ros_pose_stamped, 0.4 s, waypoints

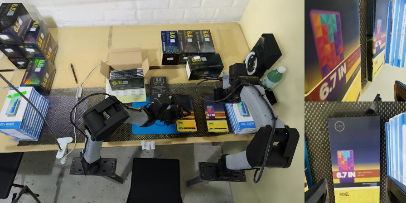R 315 -296 132, 28 2 -96, 5 -100 -1, 64. L 254 -121 49, 18 -84 -51, 4 -51 86, 83. Camera -125 24 917, 47 1 -88, 4 -100 0
right_pose: {position: {x: 0.3154, y: -0.2964, z: 0.1324}, orientation: {x: -0.990, y: -0.023, z: -0.140, w: 0.008}}
right_gripper: {position: 0.0638}
left_pose: {position: {x: 0.2537, y: -0.1215, z: 0.0485}, orientation: {x: 0.868, y: 0.061, z: 0.067, w: 0.489}}
left_gripper: {position: 0.0826}

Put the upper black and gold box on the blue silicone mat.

right_pose: {position: {x: 0.4195, y: -0.2879, z: 0.0622}, orientation: {x: -0.994, y: -0.020, z: -0.105, w: 0.004}}
right_gripper: {position: 0.0639}
left_pose: {position: {x: 0.2526, y: -0.1165, z: 0.0529}, orientation: {x: 0.868, y: 0.063, z: 0.063, w: 0.489}}
left_gripper: {position: 0.0834}
